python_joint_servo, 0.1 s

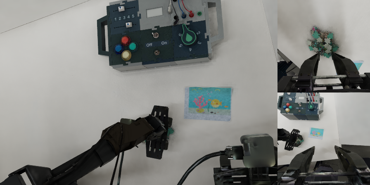R joints 14 -49 57 -6 51 9, 212 -258 247, 50 7 -86, 13 -99 -1, 68. L joints -52 30 19 -12 42 -127, 220 -40 22, -12 -8 -99, 98 -13 -11, 41. Camera 292 -200 859, 7 29 -95, 2 -96 -29
right.servo_j([0.237, -0.853, 1.002, -0.098, 0.889, 0.155])
right.gripper.move(0.068)
left.servo_j([-0.911, 0.524, 0.326, -0.205, 0.732, -2.220])
left.gripper.move(0.041)

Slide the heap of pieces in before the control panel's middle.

left.servo_j([-0.952, 0.542, 0.296, -0.205, 0.732, -2.228])
left.gripper.move(0.034)
